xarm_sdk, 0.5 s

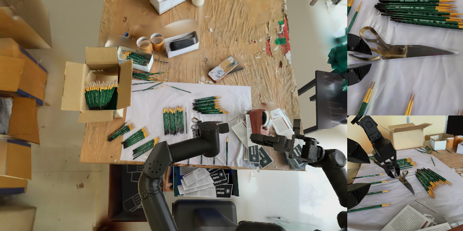R 445 -147 173, 30 81 -50, -18 -47 -87, 35. L 526 101 15, 30 5 -95, -94 -17 -31, 15. Camera 267 240 1149, 29 0 -96, 0 -100 0
right.set_servo_cartesian([444.8, -146.8, 173.3, -119.9, 0.3, -20.3])
right.set_gripper_position(311)
left.set_servo_cartesian([526.1, 101.2, 15.0, -162.2, 0.0, -79.7])
left.set_gripper_position(132)

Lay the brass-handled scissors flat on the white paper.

right.set_servo_cartesian([444.8, -146.9, 173.4, -119.9, 0.2, -20.4])
right.set_gripper_position(320)
left.set_servo_cartesian([507.9, 108.6, 66.8, -162.0, 0.1, -79.5])
left.set_gripper_position(137)
